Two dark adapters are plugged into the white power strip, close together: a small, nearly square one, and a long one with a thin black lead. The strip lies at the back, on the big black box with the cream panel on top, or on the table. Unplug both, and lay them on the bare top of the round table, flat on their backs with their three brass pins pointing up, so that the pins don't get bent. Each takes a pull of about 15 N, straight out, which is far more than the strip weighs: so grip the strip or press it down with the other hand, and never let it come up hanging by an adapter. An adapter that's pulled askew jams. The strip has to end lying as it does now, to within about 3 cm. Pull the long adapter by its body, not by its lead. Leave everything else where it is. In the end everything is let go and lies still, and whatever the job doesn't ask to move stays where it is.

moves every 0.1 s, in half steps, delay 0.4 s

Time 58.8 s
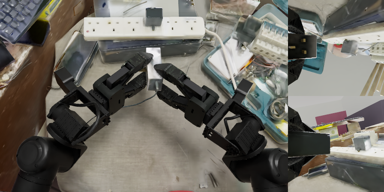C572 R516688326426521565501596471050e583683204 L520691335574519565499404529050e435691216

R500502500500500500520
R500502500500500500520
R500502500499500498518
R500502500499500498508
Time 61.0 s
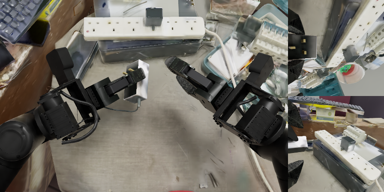C572 R526687331444554563556581480069e597676218 L509701329561556556568427499050e413682233

R489486554508494465500 L476534492518518547490
R489488554510494464500 L477536492518518547490
R486490548509494462500 L477540490515516545490
R485492544507494463500 L477542490515516545490
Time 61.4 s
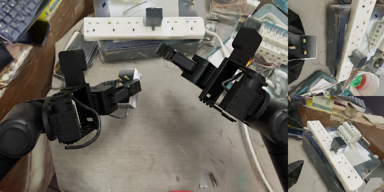C572 R525688341458565564576563485069e596673234 L503708327547568556587454483050e410679239

R484494543508492465500 L479552491513514538490
R486498542508492465500 L484562493510512531490
R488500537507494463500 L492556495505506518490
R487502533507494463500 L499542496502502506490
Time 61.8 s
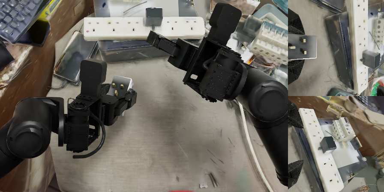C572 R524688349473570566589544490069e592669247 L499715325532574560594483470050e409676243

R484502530507494467500 L500528500
R487502528506496470500 L499524498
R489500521504496477500 L498514501
R491498514502496484500 L498508501
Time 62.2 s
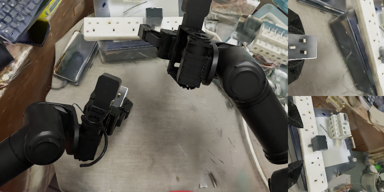C572 R523689357489572568598519495069e586665258 L496726324523575562593502463050e410676244

R497498508502498493500 L498504501
R497498503e505490507
Re506492504
hold
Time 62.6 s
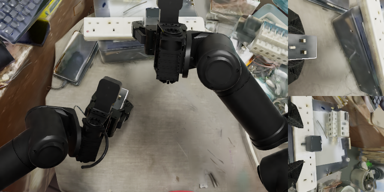C572 R521690361501571570600500498069e581661265 L496730324523575563593502463050e410677243

hold
hold
hold
L498500501500500500525
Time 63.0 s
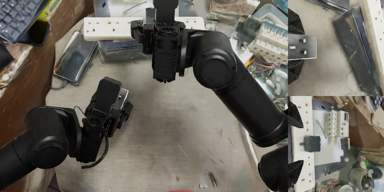C572 R521690362502571571600498499069e581660266 L496730324523575563593502463050e410677243

L500500500500500500525
L500500500500500500523
L500500500500500500511
hold
hold
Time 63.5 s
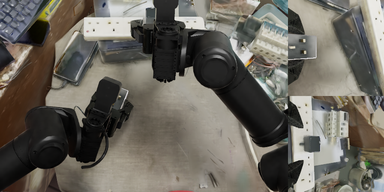C572 R521690362502571571600498499069e581660266 L496730324523575563593502463063e410677243

hold
hold
L501478508500508500500
L501454515499514498500
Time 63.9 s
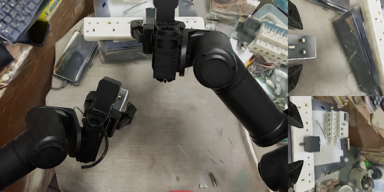C572 R521690362502571571600498499069e581660266 L496730324523575563593502463074e410676244

L499422541503522497500
L498408556505528496500
L496412583507532497500
L496426596506534498500
L493436604506532500500
L493438604506532500500
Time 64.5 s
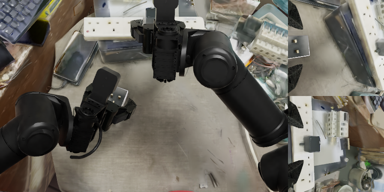C572 R521690362502571571600498499069e581660266 L497719328534574557586500449074e407670251

L493442599504534499500
L494440601504532499500
L496446594504530499500e528436551
L498450584504528499500
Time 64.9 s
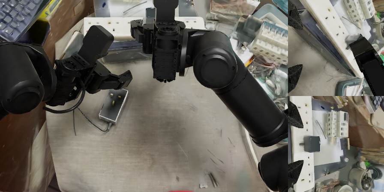C572 R521690362502571571600498499069e581660266 L498706346550572548570499428074e406656264

L498466561502520499500
L496474546503512501500
L498488522
L499496509
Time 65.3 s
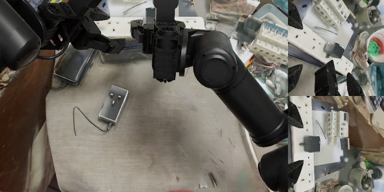C572 R521690362502571571600498499069e581660266 L498696363562570536551499414074e409643274

hold
hold
hold
hold
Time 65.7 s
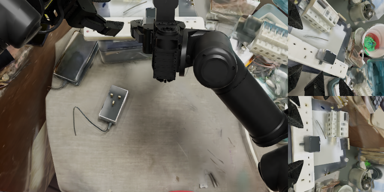C572 R521690362502571571600498499069e581660266 L498693369564570533546500411074e413639278

R499516515 L504508500499500503460
R501532530 L506518500498500505460
R502542538 L512530498496500506460
R501544542 L513540499495500508460
R500536534 L513540499495500508463
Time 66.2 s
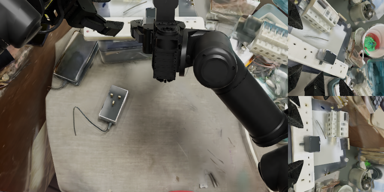C572 R520691363501571571600499499069e580660267 L498693369563570533546500411068e414639278

R501526525 L513536499495500508474
R498514518 L506526500497500508490
R500508511 L504518500
R500504504500502500460 L501510502
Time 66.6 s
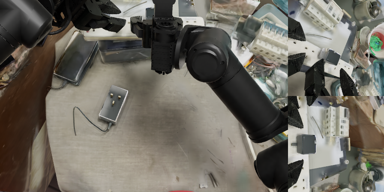C572 R521699371502571571600498499069e578659268 L501700369560574531546500411011e418639280

R499502503500502500460 L500504500
R498500501500502500460
R500500500502500499460
R500500500502500499460
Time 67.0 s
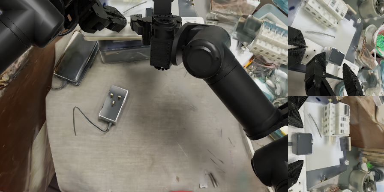C572 R521701373502571570600499499063e577659269 L501704370557576530546500411000e422639281

R500500500500500500460
L515508499
L526516501
L518520497
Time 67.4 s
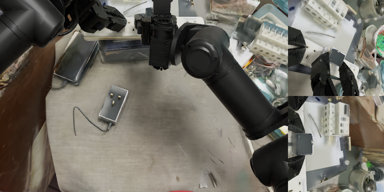C572 R521701373502571571600498498046e577659269 L501704370557576530546500411000e423639281

L501520497
L492520497
L491524493
L489522494
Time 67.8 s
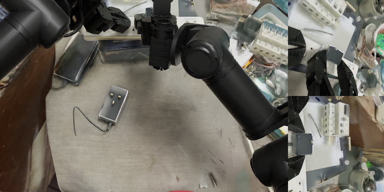C572 R521701373502571571600498498046e577659269 L505706369558576529546500411000e424640281

L489522494
L489522494
L489522494
L489522494
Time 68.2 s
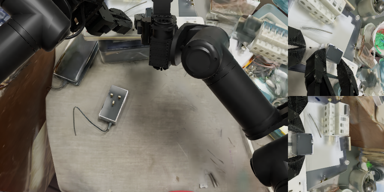C572 R521701373502571571600498498046e577659269 L506706369559575530545501411000e424641281

L489522494
L489522494
L489522494
L489522494
L489522494
L489522494
L489522494
L489522494
R501496502 L489522494
R499494503 L489522494
R499492503501500497490 L489522494
R500490504 L489522494
R500486504 L489522494
R500482504501500497490 L489522494
R498474505 L489522494
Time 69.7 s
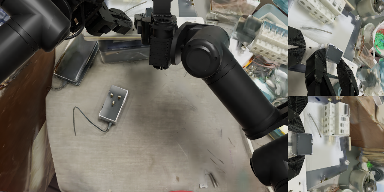C572 R521701373503571570600498498046e576659269 L506706369559575530545501411000e424641281

R496468506503500497490 L487522494495498504500
R497472508 L486524492495498504500
R495476508 L484526493498496505500
R495480508 L484526493498498505500
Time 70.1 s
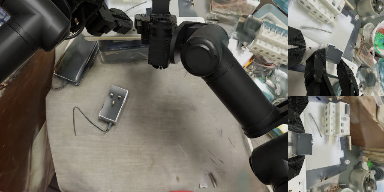C572 R521701373504572569600496498046e576658270 L506706369559575530545501411000e424641281

R495480508 L484528493495498504500
R495480508 L484528493495498504500
R495480508 L484526493496498506500
R495482508 L484526493496498506500
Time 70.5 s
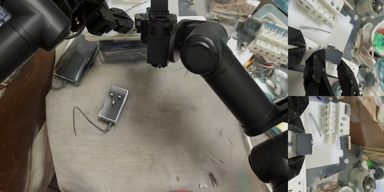C572 R521700372505572569600494498046e575658270 L506705369559575531545501411000e424641281

R496486506 L484528491495498504500
R500492504 L486528491495498504500
L490522491
R503520492 L490522491
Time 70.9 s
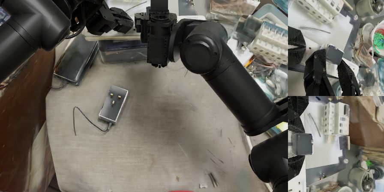C572 R521698373505571570600495499046e575657271 L506705370559575531545501411000e424641281

R503520492 L490522491
R502514495 L490522491
R501506497 L490522491
R501504497 L490522491
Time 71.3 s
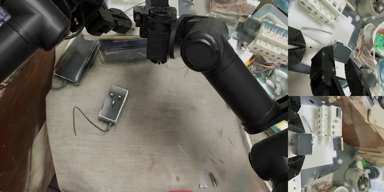C572 R520694375504570572600496498046e575657271 L505706370559575531546501411000e424641281

L490522491
L490522491
L490522491
L490522491
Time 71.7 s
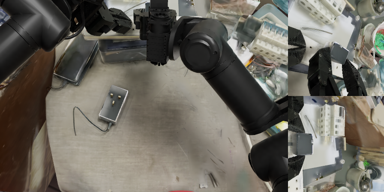C572 R520696374504570571600495498046e575657271 L505706370558575531546501411000e424641281

R500488500 L493516494
R500476500 L495508498
R500466489498502518490 L498478477485486489500
R500464478497506536490 L501446459475474473500
R509480467495508543490 L502442456473470463500
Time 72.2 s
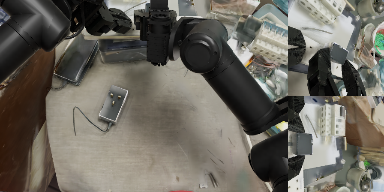C572 R521697373505571570600495498046e576657270 L505706370558575531546501411000e424641281

R506494459494506545490 L502458456472470461500
R508502454491506544490 L500484449471470464500
R510504453491508542490 L500488451471470464500
R507504452493508543490 L501490448470470462500
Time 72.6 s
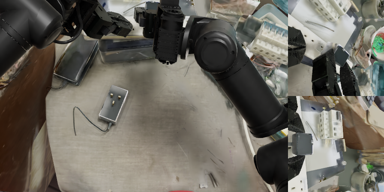C572 R520690369492572569599515496046e580659267 L506698363565570529556480420000e420644278

R505504451493506543490 L500492449471470464500
R508506450493506543490 L500494449471470464540
R510504453493508543490e514538424 L500492449471468464540e504586415
R509508451491508542490e507536422 L498494449471468464540e512584408
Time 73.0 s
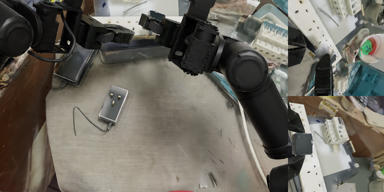C572 R519689360471570566589545491046e588666255 L507694353576558531562450440000e414656269

R505506451491506544490 L503490447470470460540
R505506451491506544490 L501494446470470462539
R509506451491508542490 L503496445471470464529
R507506452491508542490 L504496443469470465515
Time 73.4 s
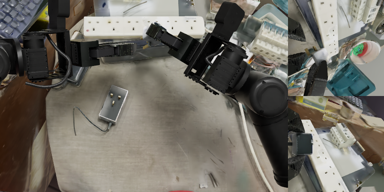C572 R520689351453561564570570485046e592673241 L508692343581545537557425466037e413671253

R505504451491506544490 L502494444469470463505
R507506450491506544490 L502492444470470462500
R507506452491506542490 L502494444471470464500
R504506455492506540490 L503494447473472468500e519508394
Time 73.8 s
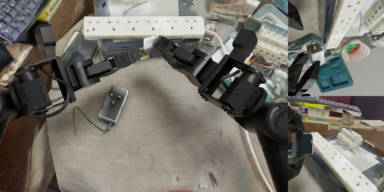C572 R520688341438547563545587479046e593677226 L508689333582532547539408494075e418683233

R504506460493506537490 L503494452473474470500e506498405
R506508470493504526490 L506498459481484477500
R507508478494504517490 L507498469487490484500
R505500492497504510490 L501498487495494491500e492496479
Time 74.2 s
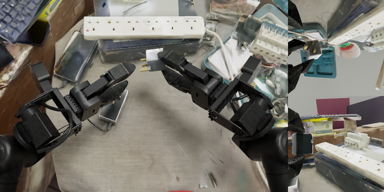C572 R520688332429529564516595474046e591680213 L508686324577522560512403519076e425689211

L500500494e483496496
R500496500
hold
R501498502
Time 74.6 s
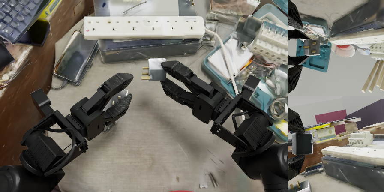C572 R521689328427522564503595470046e590680206 L509686318574519564499404529076e426689201

R501498504
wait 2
L517504517
L535508534498500501500
L546510540e504506561
L546510540e496502562
L536510527
